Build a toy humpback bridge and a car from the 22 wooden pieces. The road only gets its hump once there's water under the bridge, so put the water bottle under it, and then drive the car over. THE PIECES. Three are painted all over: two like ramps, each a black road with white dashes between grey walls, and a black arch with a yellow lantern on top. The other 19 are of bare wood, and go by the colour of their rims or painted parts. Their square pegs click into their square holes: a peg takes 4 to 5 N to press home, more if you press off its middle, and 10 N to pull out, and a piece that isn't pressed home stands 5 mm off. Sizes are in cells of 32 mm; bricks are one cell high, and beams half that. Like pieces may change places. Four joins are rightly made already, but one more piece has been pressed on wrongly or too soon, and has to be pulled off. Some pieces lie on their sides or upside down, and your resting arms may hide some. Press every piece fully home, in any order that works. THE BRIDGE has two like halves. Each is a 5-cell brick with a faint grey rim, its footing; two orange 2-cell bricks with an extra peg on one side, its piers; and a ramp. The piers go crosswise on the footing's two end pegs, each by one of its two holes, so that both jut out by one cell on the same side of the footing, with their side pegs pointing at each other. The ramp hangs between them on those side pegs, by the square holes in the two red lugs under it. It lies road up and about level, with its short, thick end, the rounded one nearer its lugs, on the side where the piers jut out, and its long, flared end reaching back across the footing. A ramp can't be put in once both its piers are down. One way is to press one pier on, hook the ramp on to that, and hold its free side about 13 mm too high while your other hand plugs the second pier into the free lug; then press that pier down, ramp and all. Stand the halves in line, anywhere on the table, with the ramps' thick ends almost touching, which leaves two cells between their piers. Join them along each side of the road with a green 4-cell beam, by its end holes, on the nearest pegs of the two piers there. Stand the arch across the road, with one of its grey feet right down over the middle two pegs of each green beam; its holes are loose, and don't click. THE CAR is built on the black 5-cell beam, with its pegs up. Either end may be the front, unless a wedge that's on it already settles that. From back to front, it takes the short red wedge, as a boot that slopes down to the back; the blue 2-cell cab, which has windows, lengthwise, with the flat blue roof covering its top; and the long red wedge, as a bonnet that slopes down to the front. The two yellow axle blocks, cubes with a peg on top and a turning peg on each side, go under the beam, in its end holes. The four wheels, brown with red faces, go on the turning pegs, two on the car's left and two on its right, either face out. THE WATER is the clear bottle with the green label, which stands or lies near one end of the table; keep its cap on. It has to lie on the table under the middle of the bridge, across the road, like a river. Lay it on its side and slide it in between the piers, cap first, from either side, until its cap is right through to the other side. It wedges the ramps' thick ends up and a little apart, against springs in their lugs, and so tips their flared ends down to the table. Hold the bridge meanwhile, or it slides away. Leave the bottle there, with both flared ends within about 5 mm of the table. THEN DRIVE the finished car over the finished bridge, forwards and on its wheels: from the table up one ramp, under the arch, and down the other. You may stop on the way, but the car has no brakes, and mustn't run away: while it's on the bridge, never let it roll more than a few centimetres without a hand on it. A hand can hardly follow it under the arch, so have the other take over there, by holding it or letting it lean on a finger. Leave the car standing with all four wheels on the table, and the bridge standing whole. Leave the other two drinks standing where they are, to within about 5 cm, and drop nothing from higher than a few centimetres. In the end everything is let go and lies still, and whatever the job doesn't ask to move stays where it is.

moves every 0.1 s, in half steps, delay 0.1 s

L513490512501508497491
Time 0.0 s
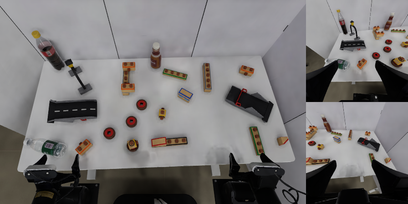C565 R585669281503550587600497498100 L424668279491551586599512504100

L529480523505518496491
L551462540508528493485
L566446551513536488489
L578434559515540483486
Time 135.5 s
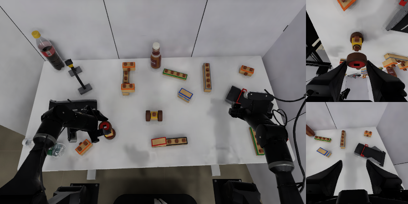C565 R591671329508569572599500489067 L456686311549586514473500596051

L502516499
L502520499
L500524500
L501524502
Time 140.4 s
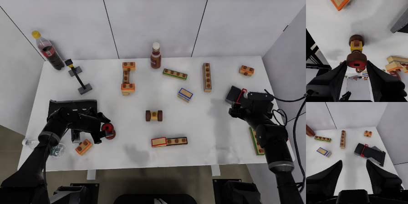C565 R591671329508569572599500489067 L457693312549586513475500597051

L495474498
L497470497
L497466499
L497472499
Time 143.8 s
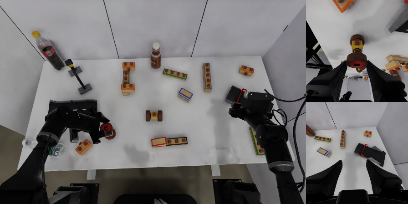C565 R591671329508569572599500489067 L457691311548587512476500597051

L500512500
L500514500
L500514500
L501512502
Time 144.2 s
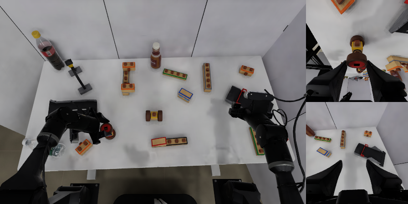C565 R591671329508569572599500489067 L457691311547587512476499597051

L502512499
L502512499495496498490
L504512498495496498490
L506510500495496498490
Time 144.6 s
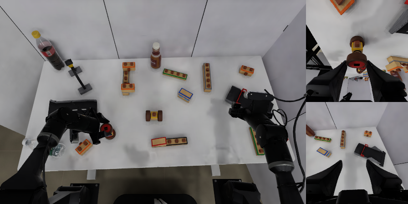C565 R591671329508569572599500489067 L456692311547587512476499597051

L506510498
L507510495
L504510494
L501510493
L498508494
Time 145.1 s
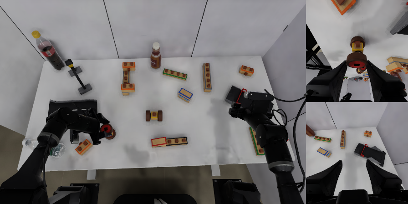C565 R591671329508569572599500489067 L456692311547587512476500597051

L497506497
L497506499
L496506502
L498506505
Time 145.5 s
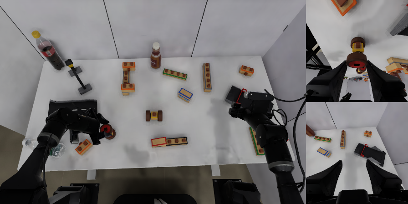C565 R591671329508569572599500489067 L456693311547587512475500597051

L500506506
L502506506
L505506507
L507508506
L507508506
L507508501
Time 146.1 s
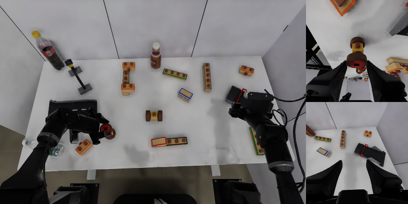C565 R591671329508569572599500489067 L456693311547587512475500597051

L509506501
L504508500
L500510500
L498510501
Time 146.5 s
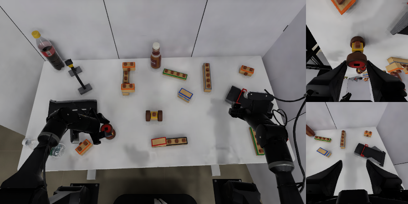C565 R591671329508569572599500489067 L457693311547587512475500597051

L500512500
L502512499
L500512500
L502512499
L502512499
L502512499
L502512499
L502512499
L501512497
L499510498
L499510498
L499510498
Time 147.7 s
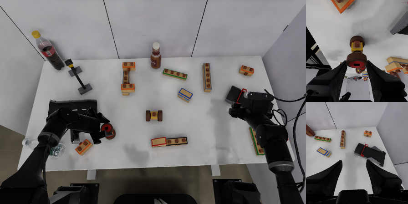C565 R591671329508569572599500489067 L457693311548587513475500597051

L498510496
L498510496
L499504498
L498496496
L499490498
L499484498
L500478500
L500472500
L499470498
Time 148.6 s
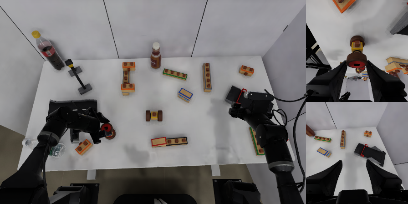C565 R591671329508569572599500489067 L457692312548587512474501596051

L499470498
L499474498
L499478498
L499486498504502500490
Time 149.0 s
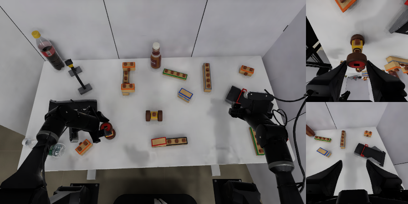C565 R591671329508569572599500489067 L457690312548587511474502596051

L498490501
L498494501
L500498500
hold
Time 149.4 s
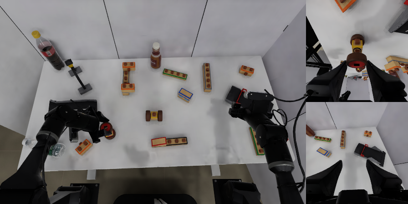C565 R591671329508569572599500489067 L457690311548587511474502597051

L500494500
L501492502
L501492502
L501492502
L501492502
L501492502
L501492502
L499492503
L499492503
L500494500
L500494500
L500494500
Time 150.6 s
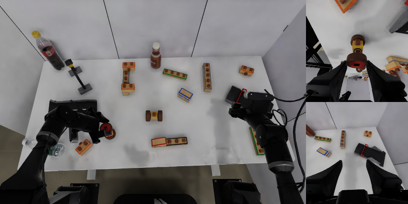C565 R591671329508569572599500489067 L457690311548587511475502597051

L501496502
L501496502
L500496500
L500496500
L500496500
L500496500
L500496500
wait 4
L501500502502516499490
L503502503503532501490
L503506501500528500490
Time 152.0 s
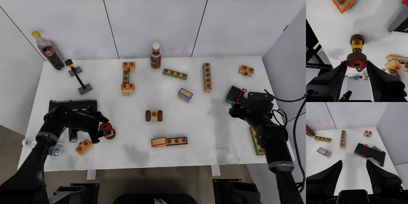C565 R591671329508569572599500489067 L456689312548587511479499598051

L504510498497518499490
L503510497496508500490
L503510497
L503510497
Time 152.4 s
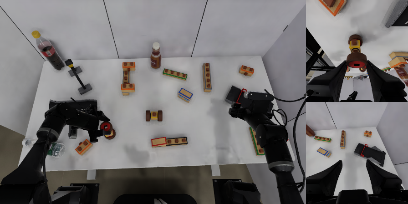C565 R591671329508569572599500489067 L456690312549587508488498599051

L503510497
L503510497
L503508497
L503508497
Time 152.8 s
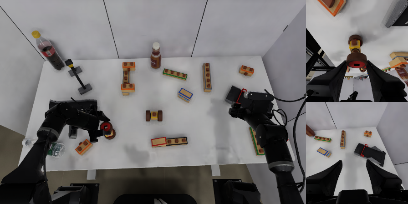C565 R591671329508569572599500489067 L456690312549587508488498599051

L503508497
L501508497
L501508497
L501506497
L503506497
L501506497
L501504497
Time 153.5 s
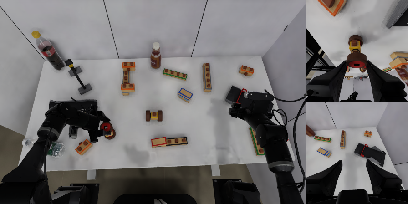C565 R591671329508569572599500489067 L456691312549587507488499599051

L501504497
L501504497
L501504497
L501504497
L501504497
L501502497
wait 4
L501504493
L503506490
L503508492
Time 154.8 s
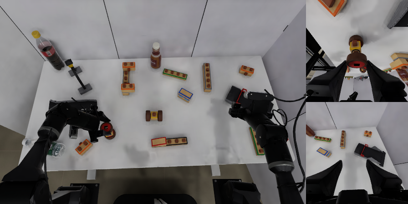C565 R591671329508569572599500489067 L457692312549587506488500599051

L503506497
L503504501
L502502504
L501504502
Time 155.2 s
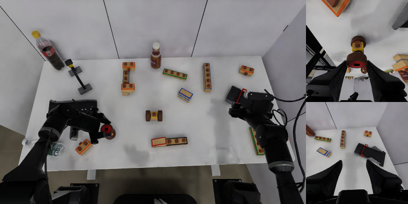C565 R591671329508569572599500489067 L457693310549587504489501599051

L501504502
L499506503
L498506501
L500506500
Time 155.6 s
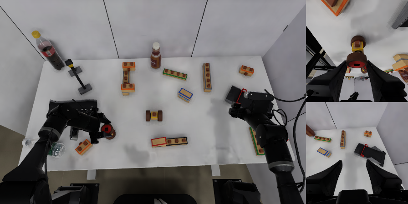C565 R591671329508569572599500489067 L457693310550587505489501599051

L500506500
L502506499
L501506497
L498506496
L496506495
L496506495
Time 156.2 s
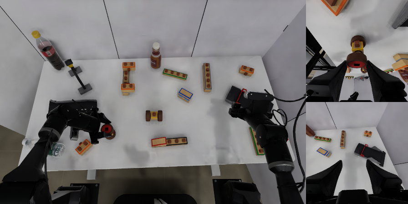C565 R591671329508569572599500489067 L457693310550587505489500599051

L494508496
L493508499
L494506500
L496506502
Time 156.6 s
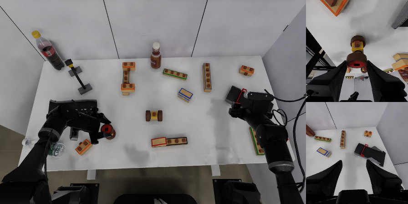C565 R591671329508569572599500489067 L457693310550587506489500599051

L497508503
L498508505499500503490
L498508505
L500508504
L502508504
L503508501
L502508499
L498510501
L496510502
L496512502
L496514502
L496514502
L496514502
L496514502
L496514502
L496514502
L496514502
L496514502
L496514502
L496512502
L496512502
L496512502
L498514501
L496512502
L496506502
L498498501
L498492501
L498488501500498500490
L497482503
L497476503
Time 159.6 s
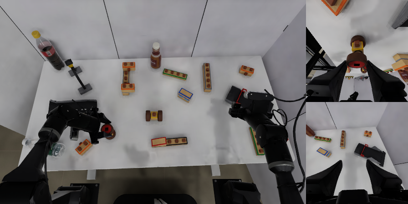C565 R591671329508569572599500489067 L457693310550587505488500599051

L497470503
L496468502
L498474501
L497478499
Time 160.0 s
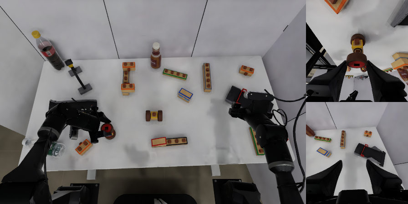C565 R591671329508569572599500489067 L457691311550586505488501599051

L496486502
L496490502
L496494502
L496496502
L496496502
L496496502
L497494503
L497494503
L497494503
L497494503
L497494503
L496494502
L496494502
L499496503
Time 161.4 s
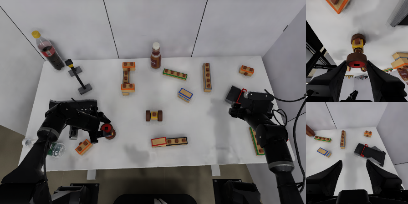C565 R591671329508569572599500489067 L457690310550586505488501599051

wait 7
L498500505
L495502509
L496506506
L497508503
L499512503
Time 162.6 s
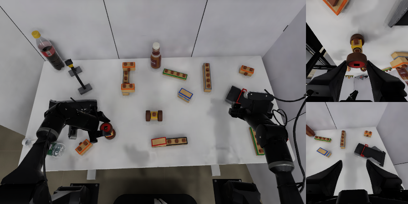C565 R591671329508569572599500489067 L457690311550587506488500599051

L500514500
L500514500
L501512497
L500512496
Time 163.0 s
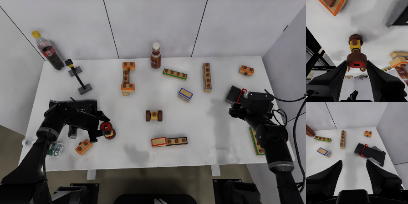C565 R591671329508569572599500489067 L456690312549587507489498599051

L502512495
L502512495
L502512495
L502512495
L502512495
L502508495
L501504497
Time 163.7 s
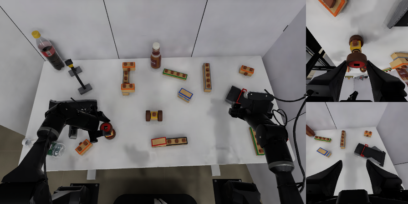C565 R591671329508569572599500489067 L456691312549587506489500599051

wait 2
L502502499
L504504498
L502506499
L502506499
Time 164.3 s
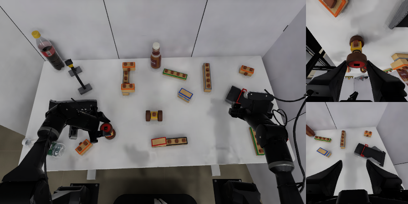C565 R591671329508569572599500489067 L456692311549587506489500599051

L502506499
L502504499
L502504499
L502504499
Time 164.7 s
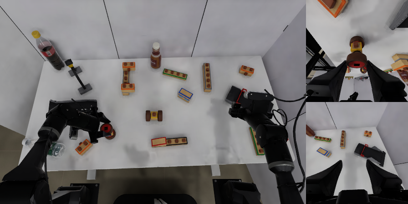C565 R591671329508569572599500489067 L456693311549587505489500599051

L503506501
L503506501
L502508499
L502508499
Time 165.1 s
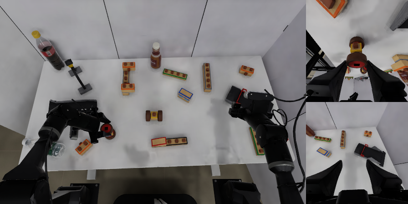C565 R591671329508569572599500489067 L456693311549587506489500599051

L502506499
L502506499
L502504499
L502504499
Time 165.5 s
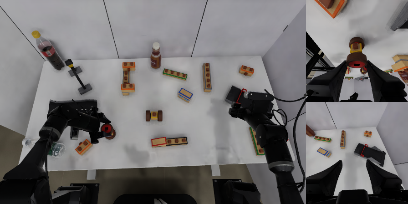C565 R591671329508569572599500489067 L457694311549587506489500599051

L502504499
L502504499
L502504499
L500504500
L500504500
L500504500
L499504498
L499504498
L499504498
L500504500
hold
L500510496496502502490
L499516492494500502490
L498518490493500503490
L495518489493500503490
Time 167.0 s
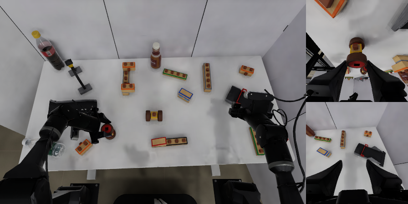C565 R591671329508569572599500489067 L457695311550587505488500599051

L495518489493502503490
L495518489493502505490
L495516489493502505490
L495516489493502503490
L497516488493502503490
L497516488493502503490
L494520485491502506490
L495524483489502505490
L494528481489502505490
L494530479487502505490
L494530479487502505490
L494530479487502505490
L496520484491502504490
L498510490494502502490
L498512490494502502490
L497514488493502503490
L499506492496502502490
L501500497498502501490
L502500499501502502490
L502500504503502501490
L502494504
L503486501
L503480501
L503472501
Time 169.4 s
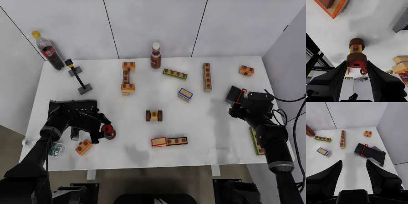C565 R591671329508569572599500489067 L457695311550587505488501599051

L501474502
L500476500
L502480499
L502482499
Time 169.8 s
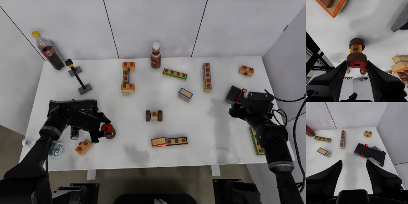C565 R591671329508569572599500489067 L457694312549587505487501599051

L502482499
L502482499
L502482499
L502482499
L502482499
L502486499
L501492497
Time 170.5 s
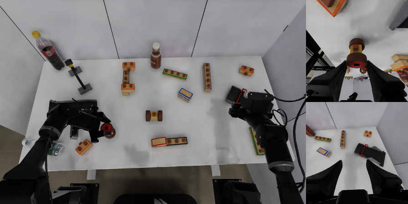C565 R591671329508569572599500489067 L457693312549587506488500599051

hold
hold
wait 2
L498474501504496500490
L498448501509494501490
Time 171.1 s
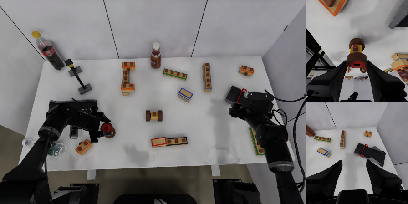C565 R591671329508569572599500489067 L457692311549587506488500599051

L504430505522492502490
L510428509531492502490
L524450512535504501490
L536472520539516499490
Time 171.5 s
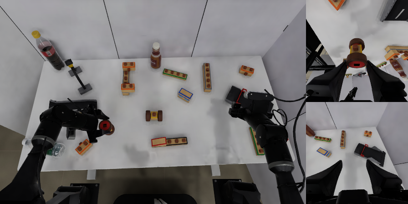C565 R591671329508569572599500489067 L458681311548586517486489598051

L545492525539524499490
L550504523539530499490
L553508519537530500490
L553506519537530500490
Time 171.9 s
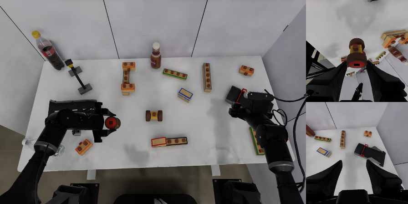C565 R591671329508569572599500489067 L465679313551582526501469595051

L552506516538530502490
L552508516538530504490
L550510512538528504490
L548510511538526504490
